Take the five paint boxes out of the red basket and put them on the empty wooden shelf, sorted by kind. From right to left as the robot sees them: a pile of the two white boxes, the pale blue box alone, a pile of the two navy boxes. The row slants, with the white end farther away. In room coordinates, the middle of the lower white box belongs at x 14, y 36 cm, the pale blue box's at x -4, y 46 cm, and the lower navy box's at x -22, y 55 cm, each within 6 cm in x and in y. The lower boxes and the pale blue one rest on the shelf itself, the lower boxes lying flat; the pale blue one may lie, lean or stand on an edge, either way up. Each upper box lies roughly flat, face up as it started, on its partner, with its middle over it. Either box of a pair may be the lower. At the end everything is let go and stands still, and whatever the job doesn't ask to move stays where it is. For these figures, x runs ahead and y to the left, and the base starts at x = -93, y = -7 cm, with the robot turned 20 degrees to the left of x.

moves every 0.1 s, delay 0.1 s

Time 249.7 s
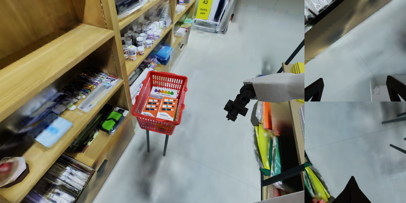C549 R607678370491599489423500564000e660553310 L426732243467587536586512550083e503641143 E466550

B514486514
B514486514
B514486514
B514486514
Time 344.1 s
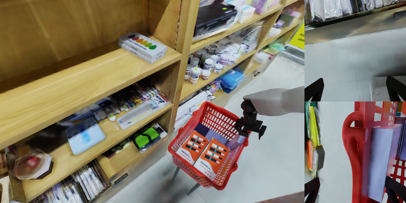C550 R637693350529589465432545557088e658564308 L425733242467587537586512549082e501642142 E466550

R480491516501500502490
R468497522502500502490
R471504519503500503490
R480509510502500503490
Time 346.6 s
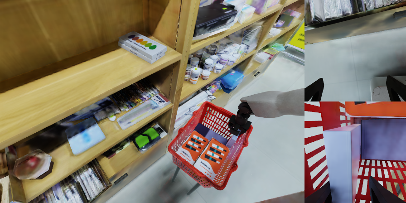C550 R624705361505599485425514564043e656569308 L425733242467587537586512549082e501642142 E466550

R502505497502500503484
R502503496501500502484
R501501498501500501484
R501501499500500500485
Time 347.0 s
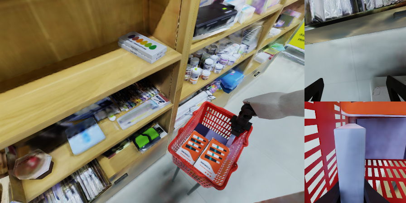C550 R625706361502599487424510565023e657568307 L425733242467587537586512549082e501642142 E466550

R501501499500500500486
R500502498500500500486
R500502499500500500492
R501501499500500500492
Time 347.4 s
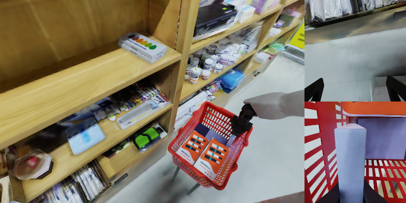C550 R625706361502599487424510565022e657568307 L425733242467587537586512549082e501642142 E466550

R500501499500500500492
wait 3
R500494501
R500486502
R502462504
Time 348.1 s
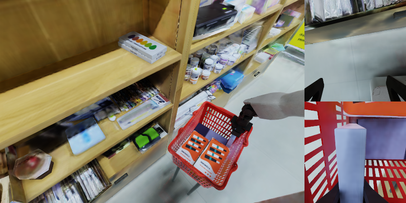C550 R624705360502599487424510564022e658565307 L425733242467587537586512549082e501642142 E466550

R505464505
R508452509
R507466508
R503456504501500500490
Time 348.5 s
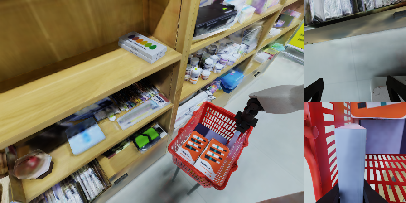C550 R625690359503599486424511564022e660553306 L425733242467587537586512549082e501642142 E466550

R503456505502500501490
R501445504502500502490
R503449508503500502490
R504445508504500502490
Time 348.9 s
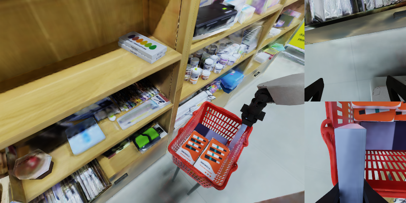C550 R626672360501599488424508564022e662537303 L425733242467587537586512549082e501642142 E466550

R501446505504500503490
R500441504504500504490e497446484
R502444506504500504490e495449484
R477446495505500499490
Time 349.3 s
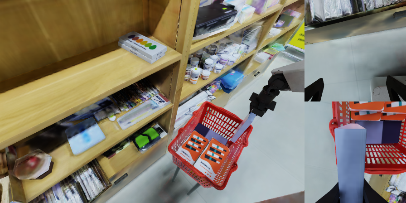C550 R624651362494600493423500564022e662521297 L425733242467587537586512549082e501642142 E466550

R452452482504500494490
R429454475504498495490
R426454477505498497490
R436452479506499495490
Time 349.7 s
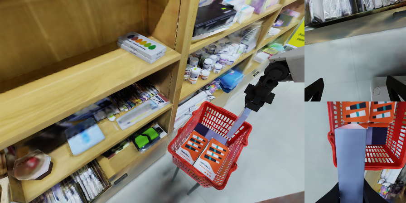C550 R601633352503600498423503564022e660509295 L425733242467587537586512549082e501642142 E466550

R438450481506499496490
R438447481507499498490
R439447480507499499490
R442444479506498502490
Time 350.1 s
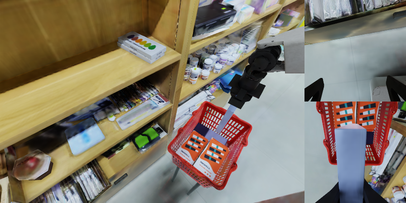C550 R577610345509599509423502564022e658507295 L425733242467587537586512549082e501642142 E466550

R444443480506497505490e497502506
R450438481506496508490e499500500
R454435483507496510490
R457431485508495514490
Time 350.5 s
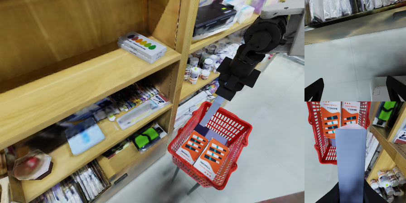C550 R556585336499599516420490559022e658508297 L425733242467587537586512549082e501642142 E466550

R456428487509493517490
R453425493511492523490
R450426498513491527490
R447445510513490529490
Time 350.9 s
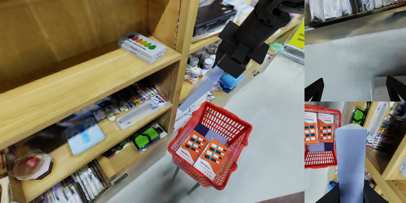C550 R538558332471592528422460548022e660514297 L425733242467587537586512549082e501642142 E466550

R462470511509493521490e499538522
R464481515508495520490e495540525
R471486511507496516490
R463495520509496520490
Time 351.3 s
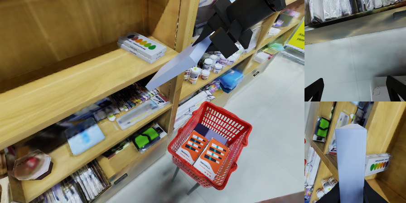C550 R522548337443575533433434534022e659528305 L425733242467587537586512549082e501642142 E466550

R470505519506497516490
R465509521506496518490
R468511518505496516490
R472506516505497513490
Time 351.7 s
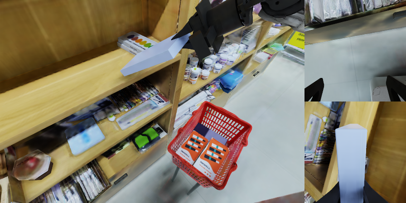C550 R510551345427557538449418524022e655542312 L425733242467587537586512549082e501642142 E466550

R480509512502498508490
R478506513503499509490
R480505511502500508490
R477507513503500510490
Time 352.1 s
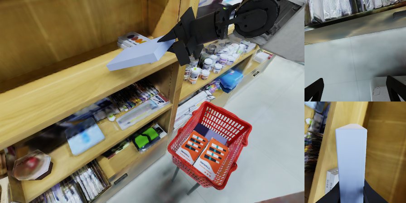C550 R503558349422551537454414522022e649561319 L425733242467587537586512549082e501642142 E466550

R471506517505500512490
R478504514503500509490
R475506513502499509490
R470506516505500510490
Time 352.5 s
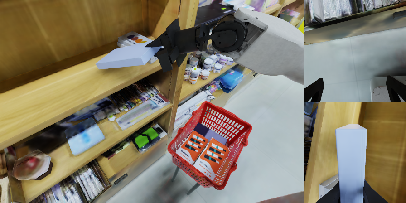C550 R494562354417541539464409518022e640577322 L425733242467587537586512549082e501642142 E466550

R463512522505501511490
R465512518504500510490
R462514518503500510490
R458513522505501511490
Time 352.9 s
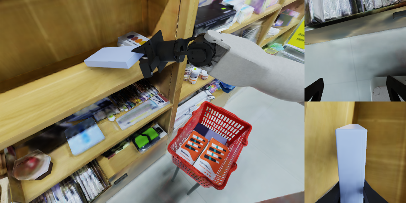C550 R481572362414530541474405514022e628592324 L425733242467587537586512549082e501642142 E466550

R462511520504501510490
R470509514502500507490
R480503509502500505490
R486499510503500504490
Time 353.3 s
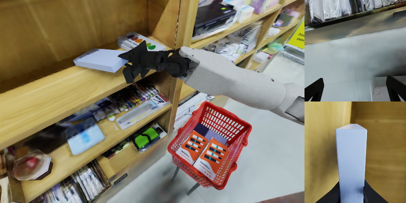C550 R469579368412523543481403513022e618602325 L425733242467587537586512549082e501642142 E466550

R491501507502500503490
R494503503
R497505501
R498508501
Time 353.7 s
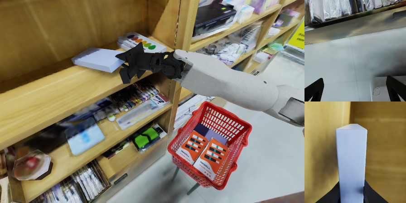C550 R467581370412520543483402511022e616604325 L425733242467587537586512549082e501642142 E466550

R499505502501500500514
R498505501500500499506
R497503501498500497515
R497502502497500495509
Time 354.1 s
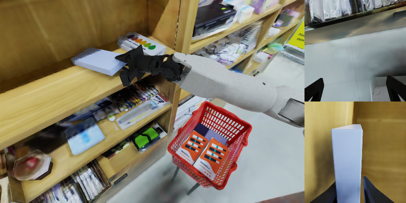C550 R466585369413523543480403512033e615604325 L425733242467587537586512549082e501642142 E466550

R496500503497500495513
R496498504497500496508
R497498502498500498505
R498496502
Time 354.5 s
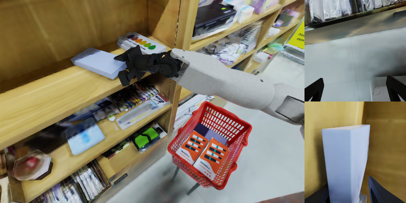C550 R466586370415531541473405516046e614603326 L425733242467587537586512549082e501642142 E466550

R498497501
R498498501
R498497501
R499498501
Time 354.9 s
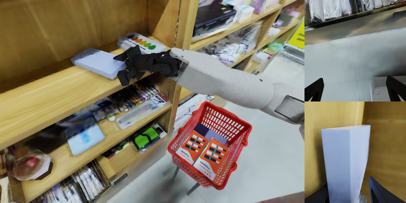C550 R465586370414531541473405516046e613603327 L425733242467587537586512549082e501642142 E466550

hold
hold
hold
R499500501497500495506
R499500501494500490506
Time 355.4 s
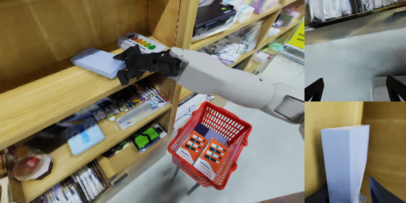C550 R465587370415535541470406518048e612602328 L425733242467587537586512549082e501642142 E466550

R500496501494500489508
R501496500495500490505
R509498494497500495500
R517498489
